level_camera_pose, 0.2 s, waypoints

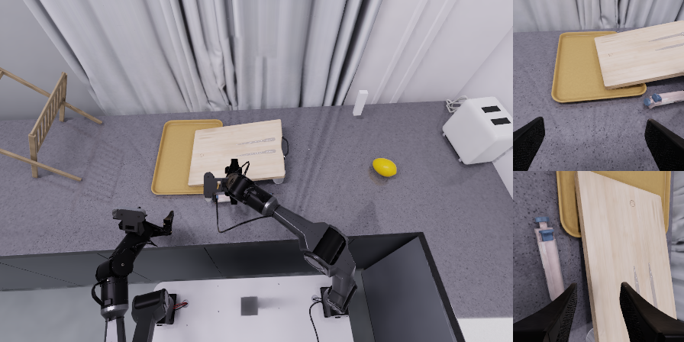R -99 812 458, -23 80 55, 3 -56 83, 43. L -326 787 328, 11 50 86, 99 1 -13, 99. Camera 950, -1 86 52, 100 1 0
R475703365477580555503444583043 L418697332511550586599501487099

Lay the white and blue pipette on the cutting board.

R474713360484586548493451587044 L418697332511550586599501487100
